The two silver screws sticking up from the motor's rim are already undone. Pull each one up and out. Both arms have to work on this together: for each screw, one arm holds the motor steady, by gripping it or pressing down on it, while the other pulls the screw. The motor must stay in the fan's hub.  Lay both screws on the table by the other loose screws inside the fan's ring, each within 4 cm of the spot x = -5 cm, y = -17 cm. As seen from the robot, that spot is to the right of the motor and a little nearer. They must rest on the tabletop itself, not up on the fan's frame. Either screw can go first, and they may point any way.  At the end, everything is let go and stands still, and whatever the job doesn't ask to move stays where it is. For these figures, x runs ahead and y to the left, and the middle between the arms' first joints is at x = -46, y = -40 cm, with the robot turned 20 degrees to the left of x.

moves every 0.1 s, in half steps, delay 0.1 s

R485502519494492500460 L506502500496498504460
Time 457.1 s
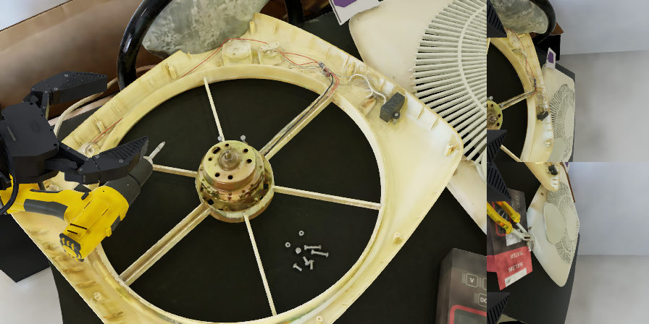C561 R594651243540528587591502458108e509676154 L469652356581527553555499416108e391679261

R468504536490484498460 L511506503491494508460
R448502559486474496460 L521502505489492512460
R435506574482466498460 L528504504485490513460
R421506592476458494460e603462499 L534502505484488515461
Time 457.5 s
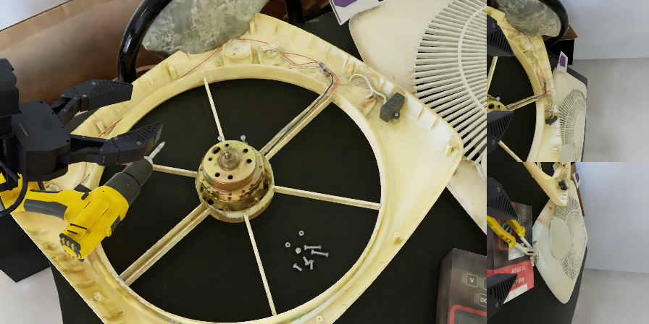C561 R586653251529535589595498469067e516674153 L471655357575537554560496420067e394678267

R412508603473454494460e618448515 L535504506489490512471
R451504562485472495460 L525494501492494509484
R452502564483472493466 L523506498482492513494e430434602
R427510586476462494479 L512510513475482523500e447418627
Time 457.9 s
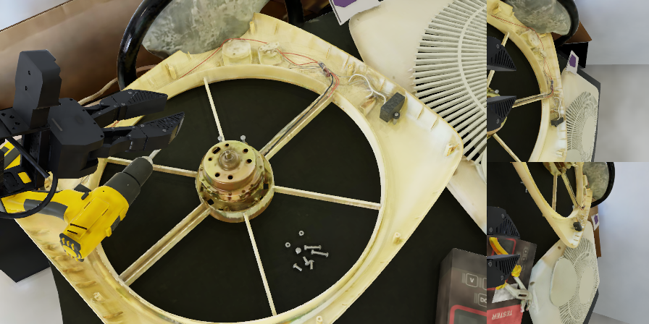C561 R571655268506549587600493498008e537664158 L479657358569546555564495423033e398675278

R407506607473452494493 L519510512469478528500e472406637
R410506607472452493500 L519506512464474532500e470390644
R412506605472452493500 L518504511458470534500e469372648
R412506605472452493500 L510512515452466540500e476362645
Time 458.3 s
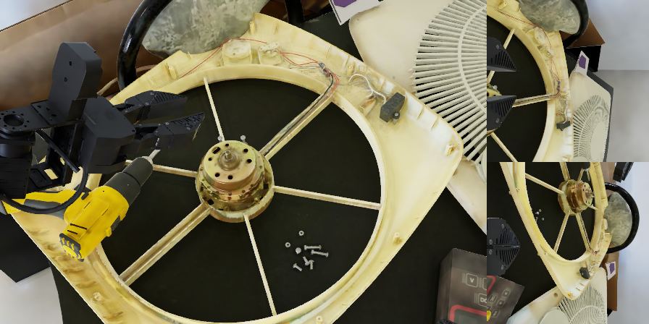C561 R552657289480566573594492533000e552650175 L487658358564555554568494426033e394665291

R413508607476456494500 L502528520449462545500e491358634
R412508608482460498500 L493542525448460549500e510366617
R412514608494466505500 L493550528452462548500e533382594
R412520608502474511500 L504542526464470540500e535390573
